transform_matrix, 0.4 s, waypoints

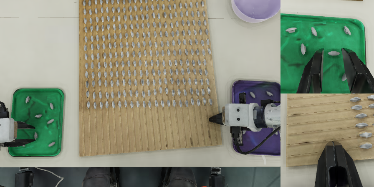R 242 -181 17, 2 72 -69, 100 -1 2, 0. L 197 268 29, 6 -71 -70, -100 -8 0, 24. Camera 146 12 721, 22 -1 -98, 2 -100 1
right matrix: -0.009 1.000 0.022 0.242 0.690 -0.009 0.724 -0.181 0.724 0.022 -0.690 0.017; gripper: 0.000
left matrix: 0.058 -0.996 0.060 0.197 -0.699 -0.084 -0.710 0.268 0.713 0.000 -0.701 0.029; gripper: 0.024

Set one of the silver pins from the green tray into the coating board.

right matrix: 0.021 1.000 0.015 0.238 0.704 -0.026 0.710 -0.182 0.710 -0.004 -0.704 0.008
left matrix: 0.063 -0.997 0.052 0.194 -0.698 -0.081 -0.711 0.268 0.713 0.009 -0.701 0.020
